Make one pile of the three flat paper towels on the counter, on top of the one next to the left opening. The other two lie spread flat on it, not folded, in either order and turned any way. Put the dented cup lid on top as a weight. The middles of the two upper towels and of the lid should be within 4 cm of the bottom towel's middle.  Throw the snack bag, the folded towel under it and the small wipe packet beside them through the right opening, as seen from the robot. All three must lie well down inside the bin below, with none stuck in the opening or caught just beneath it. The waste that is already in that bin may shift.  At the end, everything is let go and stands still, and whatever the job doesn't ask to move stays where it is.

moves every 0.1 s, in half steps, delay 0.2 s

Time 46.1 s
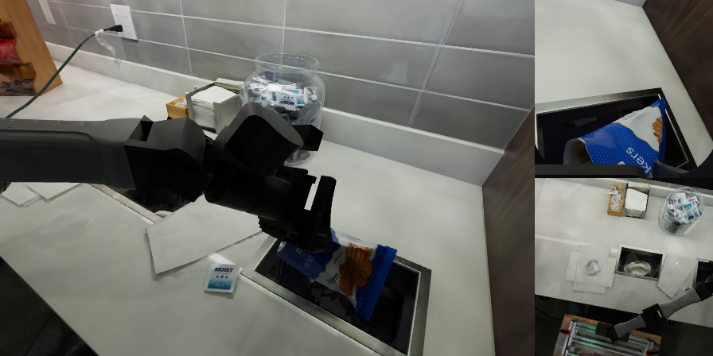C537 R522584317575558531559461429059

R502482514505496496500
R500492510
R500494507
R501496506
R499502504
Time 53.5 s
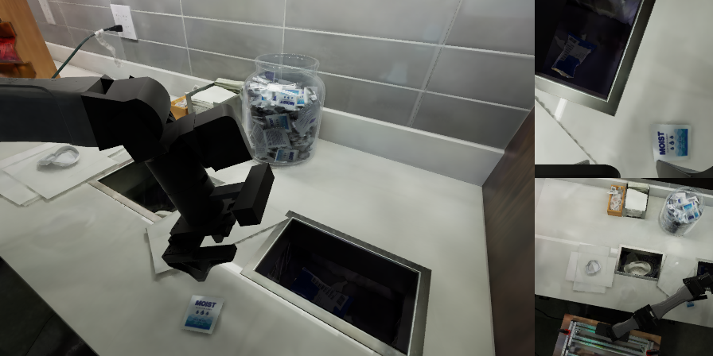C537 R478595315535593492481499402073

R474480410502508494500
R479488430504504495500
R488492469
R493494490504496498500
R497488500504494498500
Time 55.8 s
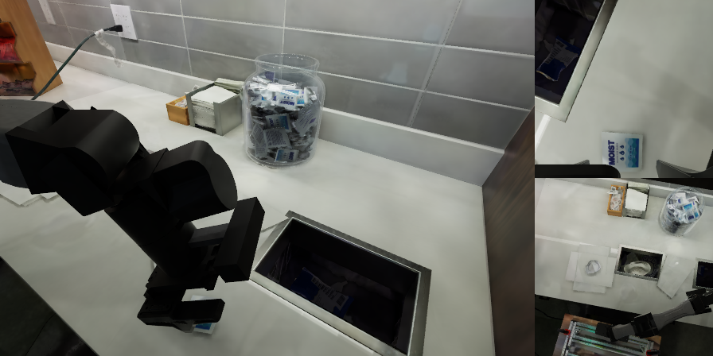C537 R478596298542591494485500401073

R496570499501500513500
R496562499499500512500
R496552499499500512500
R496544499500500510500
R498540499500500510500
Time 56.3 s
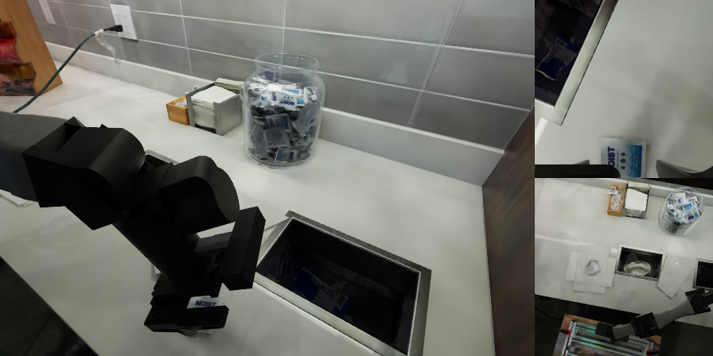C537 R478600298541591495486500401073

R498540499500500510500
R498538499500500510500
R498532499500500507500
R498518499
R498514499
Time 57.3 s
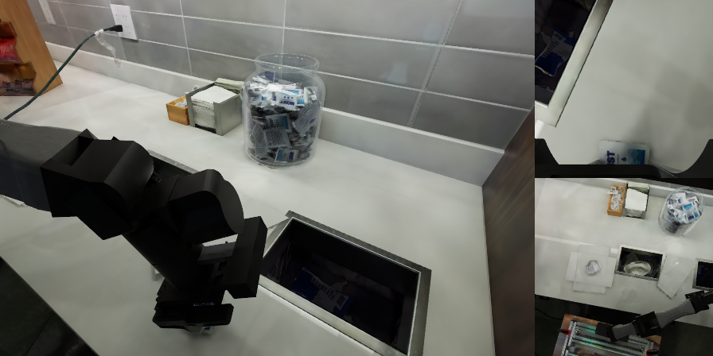C537 R478603298539592495487500401049

R500512497499502504491
R498512499
R498512499
R498512499
R498512499
R498512499
R498512499
R498512499
R498512499
R502490501498502499490
R504468501499502494490
R529430514497502480490
R556394528496500468490
R606406548494502454490
R637438570492502447490
R645486583493504452490
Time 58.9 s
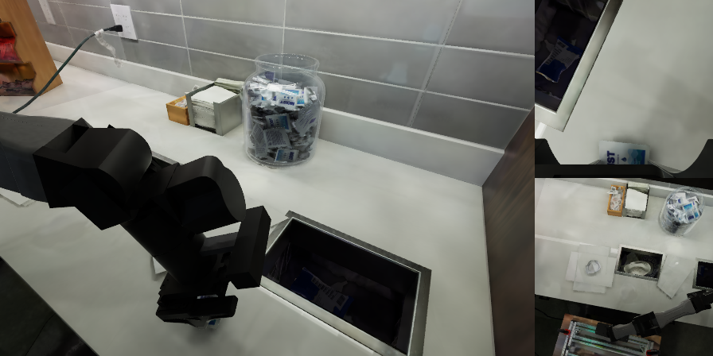C537 R483597299546589495487501401048

R634516581492506460490
R620510563493508465490
R609488550494508464490
R586464535495508466490
R562468530496506475490
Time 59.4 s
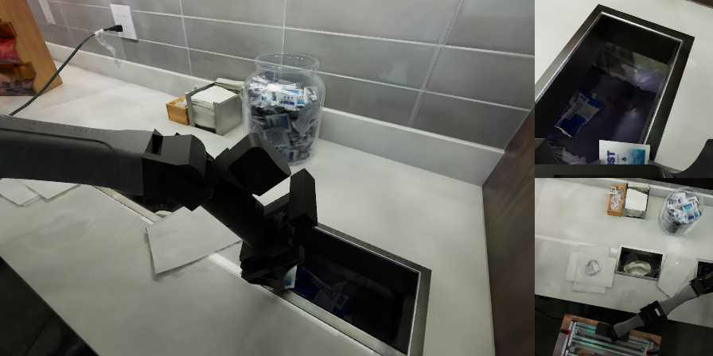C537 R514601315571570492489500401048

R535470520497506483490
R522462514501506486490
R514454508499506487490
R514450508501504486490
R511454508501504488490
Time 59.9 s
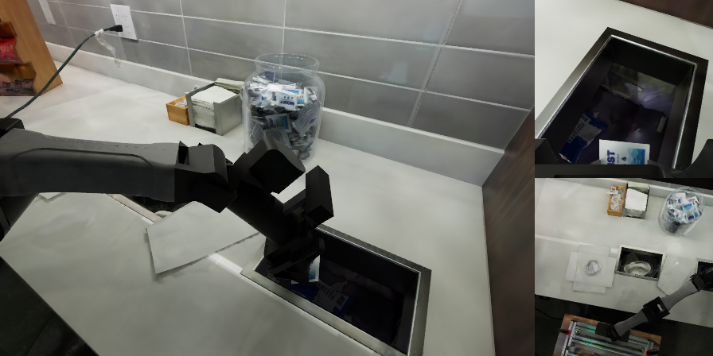C537 R520604318575566490488498401048

R509458509501504488490
R507462508501502491490
R504472508502502494490
R502474504
R500482500
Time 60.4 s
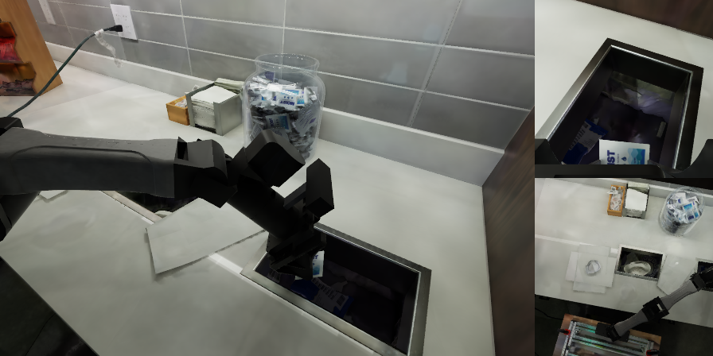C537 R522600319577563489487499401048

R498492499
R498492499
R498492499
R500490500
R500492500
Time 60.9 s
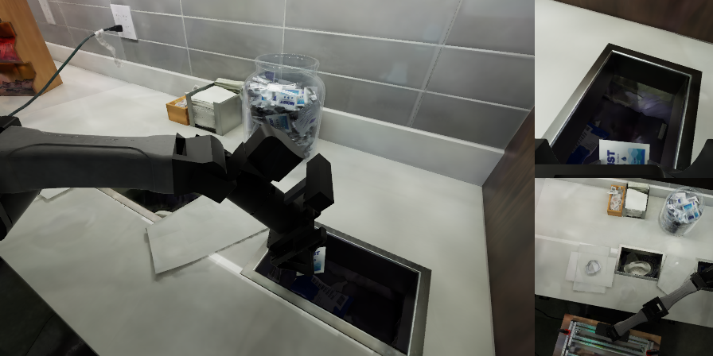C537 R522599319577562489486499401048

R500492500
R500492500
R500492500
R500492500
R500492500
R500492500
R500492500
R500492500
R500492500
R500492500
R500492500500500497517
R500492500500498497517
R500496500500498500512
R498506499
R498516499
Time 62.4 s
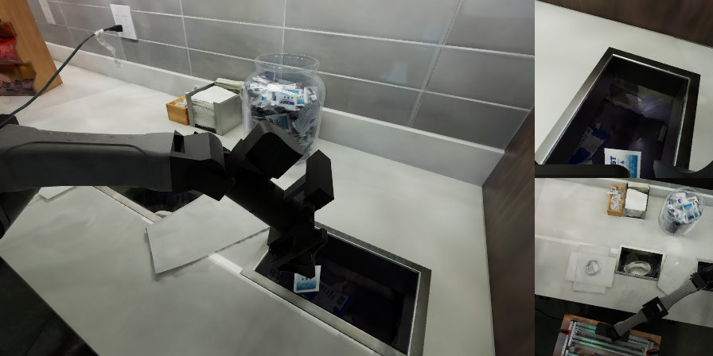C537 R523597319579561489486500401066

R500516500
R500514500
R500516500
R500514500
R500514500
R501514498
R501514498
R500512500
R500512500
R500512500
R500512500
R500512500
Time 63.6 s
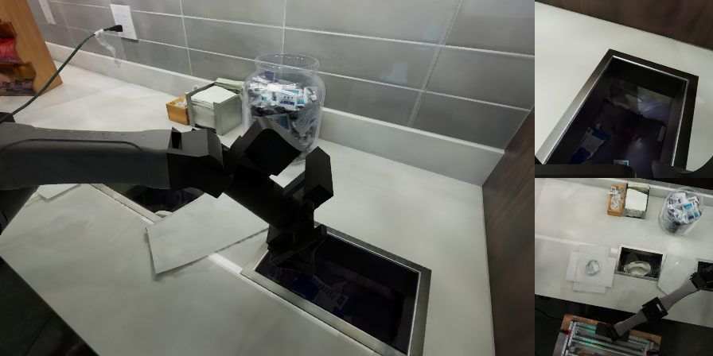C537 R522596319578561489486499401064

R500512500
R500512500
R500510500
R500508500
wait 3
R486488502502506501500
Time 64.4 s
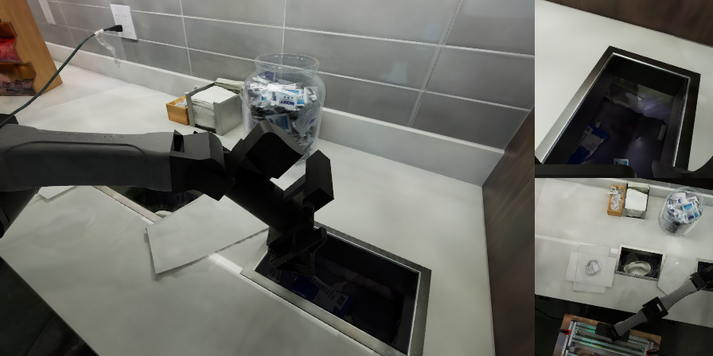C537 R522598319578562489486499401064

R470476503504512505500
R436448503509524511493
R412410508513536512493
R392372515516546505492
R390334521519554491500
R374356510519566494493
R365402505522574501500
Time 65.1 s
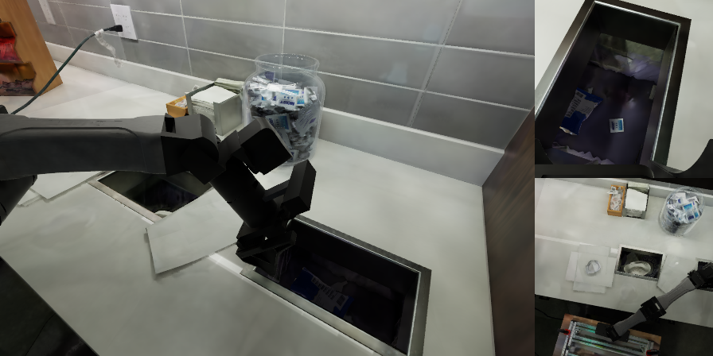C537 R504599321560578481473497404051

R360466505523578509495
R363508509522578514500
R365524513521574513500
R369520513520572510500
R386506514518564503500
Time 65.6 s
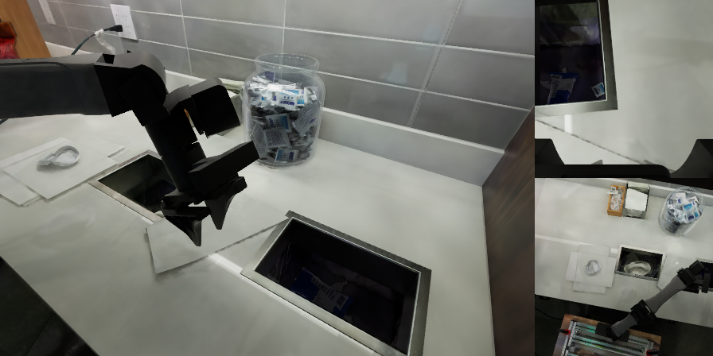C537 R474591324536588468437497422044

R403498514518556499500
R429490515515542496495
R443488513514532498495
R467482511510522493500
R480476507508514493500
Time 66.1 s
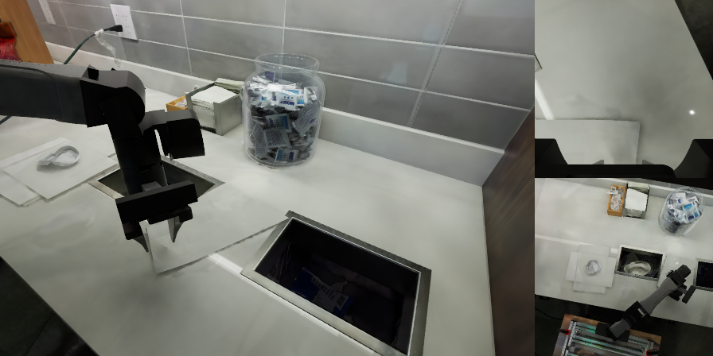C537 R454598325515592464416493447039

R486472505506508492500
R489470505504504491500
R489470505504504491500
R488470503503502492500
R490474503502502494500
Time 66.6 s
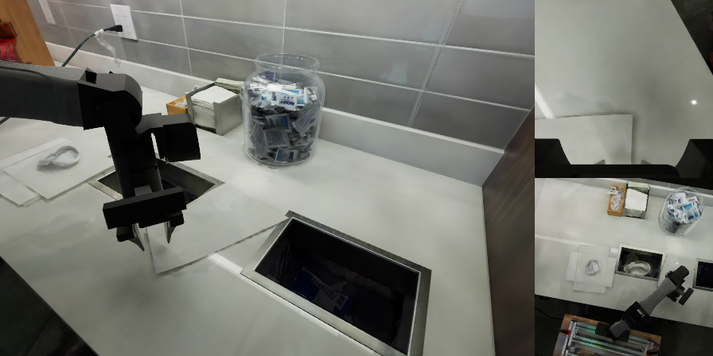C537 R452599326513593466412494452039

R494486501
hold
R498504499
R498504499
hold
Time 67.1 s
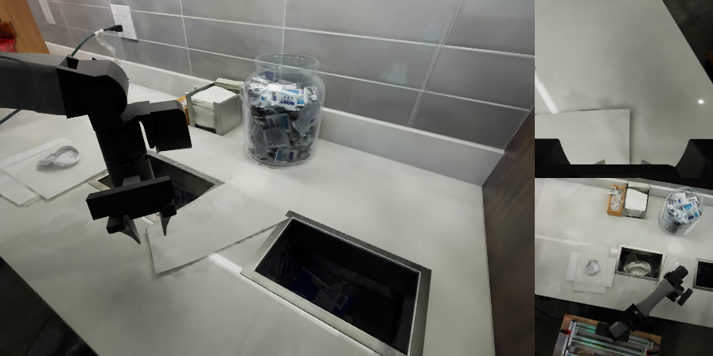C537 R451595327516593467411499453039

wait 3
R498524496
R497548490
R496554492
R499542494
R504518495
R505510496
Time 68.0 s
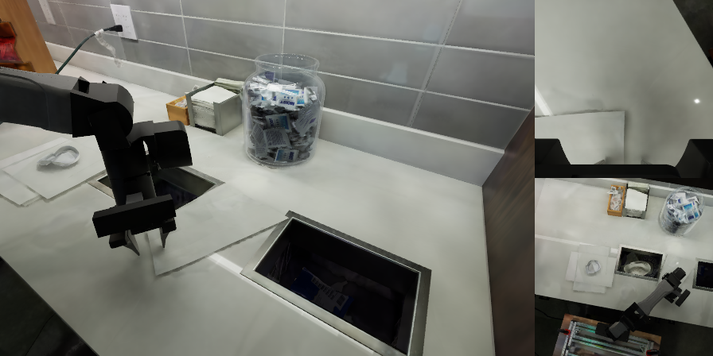C537 R449603326514593466412496454039

R505508496
R505508496
R505508496
R505508496
R505508496
R505508496
R505508496500500500460
R504508498500500500460
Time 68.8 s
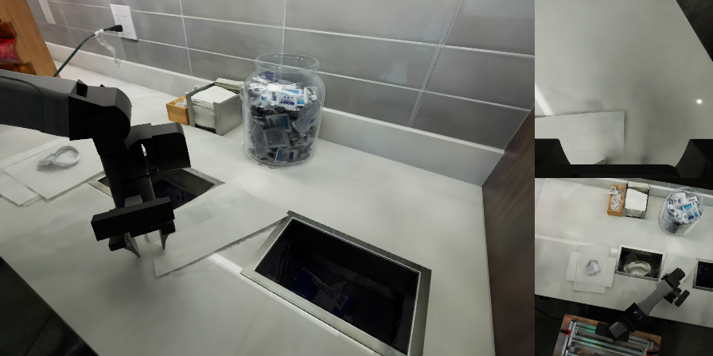C537 R449603326515593467412497453039

R495508494498500503475
R498508496500500503493
R497506498500500503493
R498506499500500503493
R498506499
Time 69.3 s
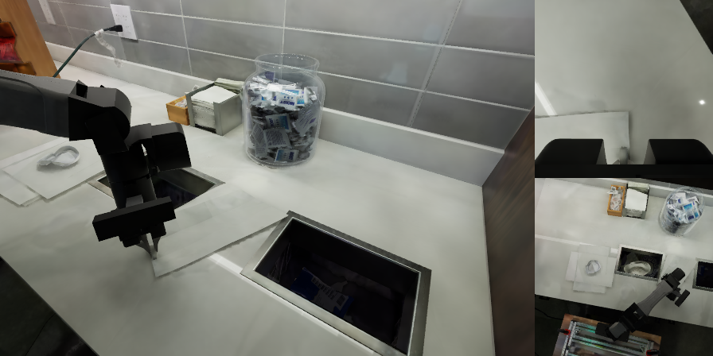C537 R450603326516593467412499453007

R498506499
R498506499
R498506499
R498506499
R498506499
R498506499
R498504499
R504486498
R510466497
R527428497500500497493
R550392499503500490493
R585358502519500457493
R599344500532500432493
R596336491536500427493
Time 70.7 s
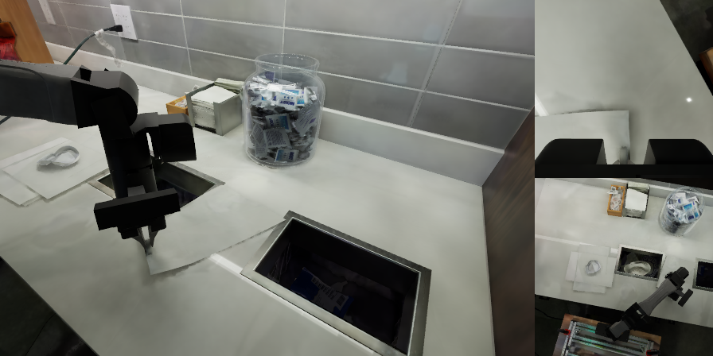C537 R453594325514594468412497453007

R591316487535500424493
R597316489534500426493
R605320492535498429493
R609326490531498434493
R611330490532498436493
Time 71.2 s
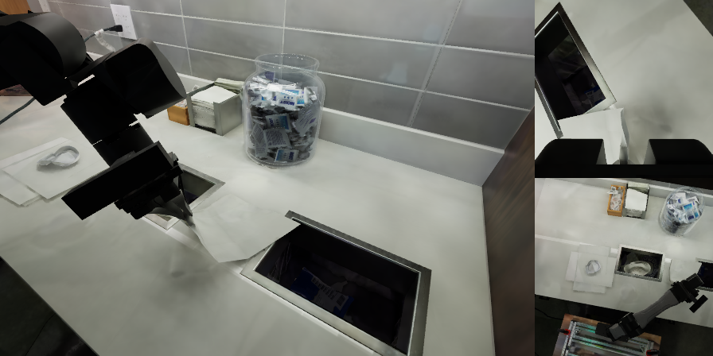C537 R474574322550585485418541459007

R620344491530498438493
R623372491530496442493
R620400491529498447493
R615410492531498448493
R610420491533498448493
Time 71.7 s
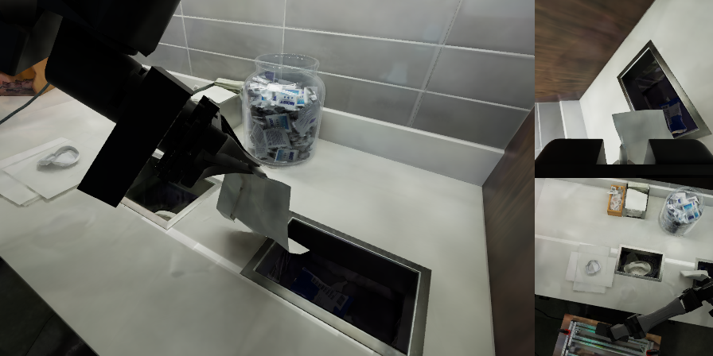C537 R501548318581558499444578471007

R610426491534498446493
R608440487534498446493
R608452487536498447493
R580496492526500467493
R552532496517500487493
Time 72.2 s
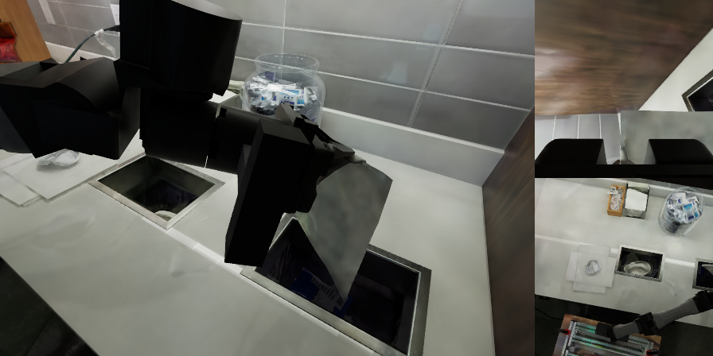C537 R528540314597523507478597486007

R522556501505500504493
R505568504499500512493
R499588502495500516493
R499596502491500519493
R499596502487502518493
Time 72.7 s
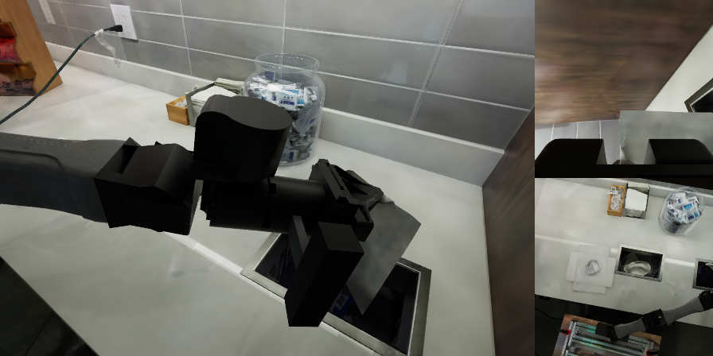C537 R537559313597524509477597491007

R502600501486502519493
R504602501486502519493
R503602502486502519493
R503580502489504515493
R504554501490504510493
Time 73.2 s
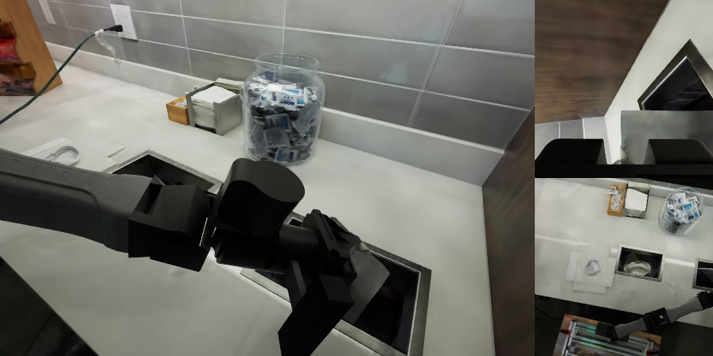C537 R536581313592539509463591483007

R506520499492506504493
R506498499496506499493
R508486499496506495493
R507484500498506496493
R507484500498506496493
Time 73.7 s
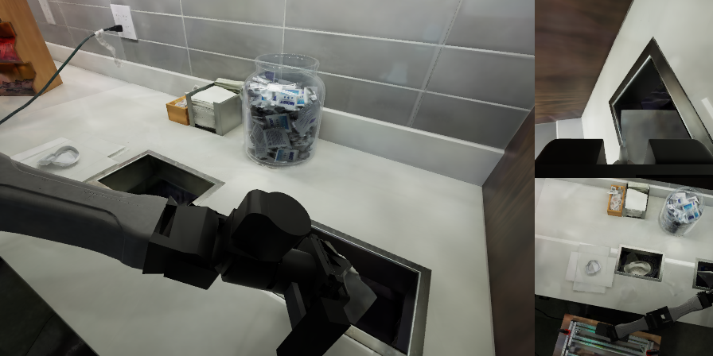C537 R535590313589545507457588480007

R507484500498506496493
R506484502
R506484505
R504484508
R504484508501498496533
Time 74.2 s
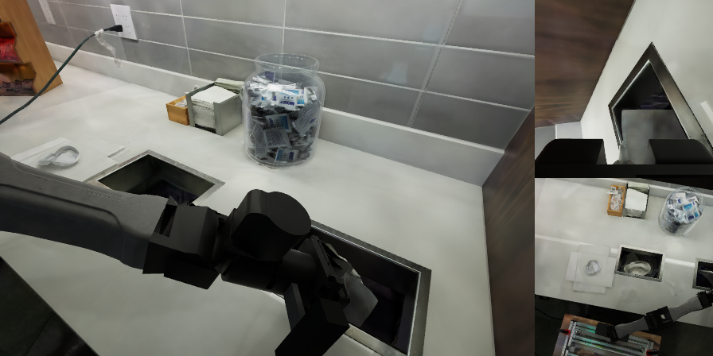C537 R535590311589545504457588480007

R504484505501498496533
R503484502501500496528
R503484500500500497506
R503488500
R502490501
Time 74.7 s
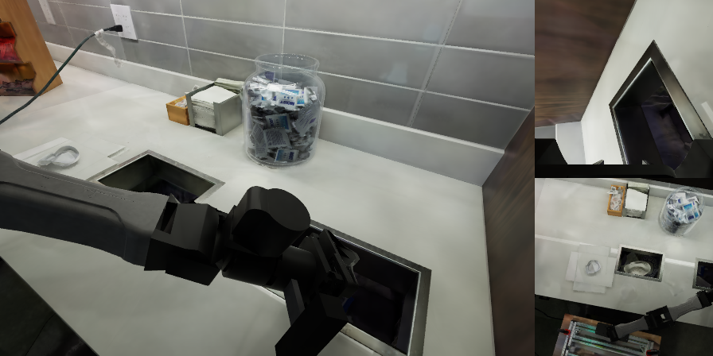C537 R536590312590544504457588480040

hold
R497506500
R497504500
R497504500
hold
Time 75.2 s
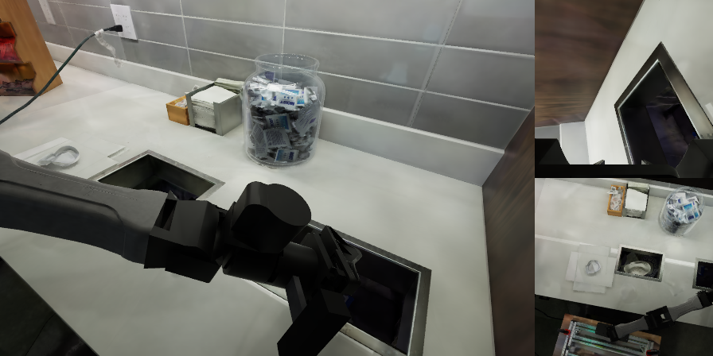C537 R536588312590543504459589480040

hold
hold
hold
hold
hold
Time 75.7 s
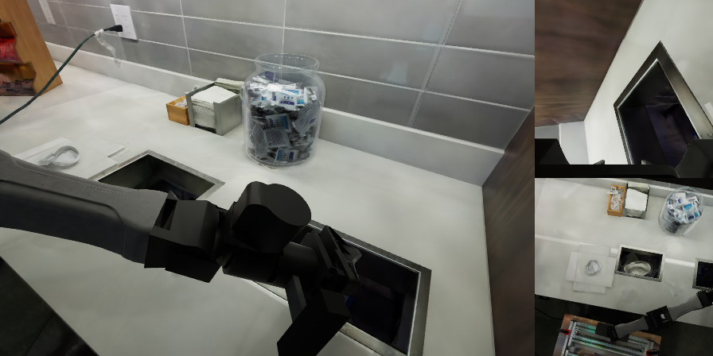C537 R536588313590543504458589480040

R490494500492492501500
R480486500483486503500
R459462502466470502509
R442432502450456501509
R429402503439442495511
R426376506432434488505
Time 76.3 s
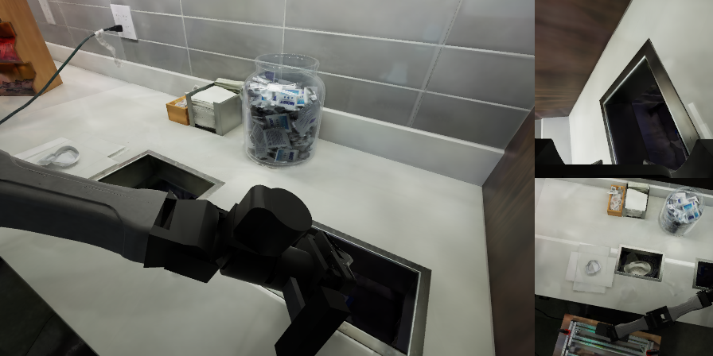C537 R532594313585552506453582468047

R439380505430430484508
R450394503429428483500
R457418501427428484508
R456436500425428487505
R459446505427428489507
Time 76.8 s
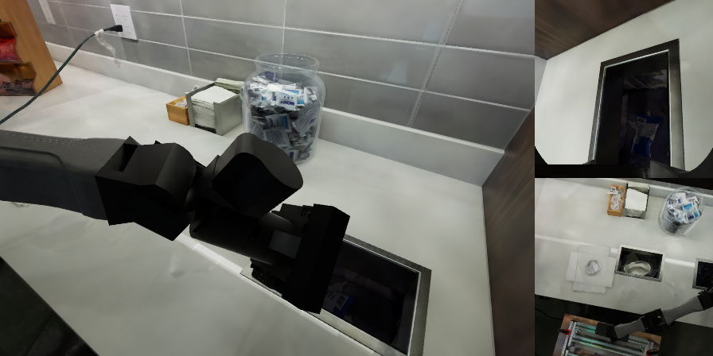C537 R517585313576563516469557424061

R463458510428426490500
R473474510435434490506
R480494503442442495500
R485508497454458499500
R496506492464468496500
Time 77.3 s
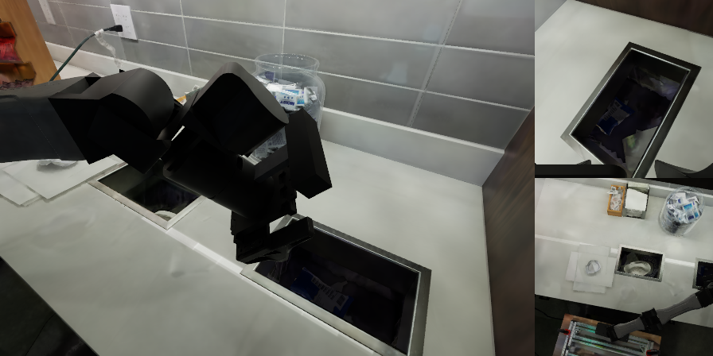C537 R506577315569570520508519402071

R504506491478482496500
R504504491487490498500
R508502493492496497500
R508502496
R507504498
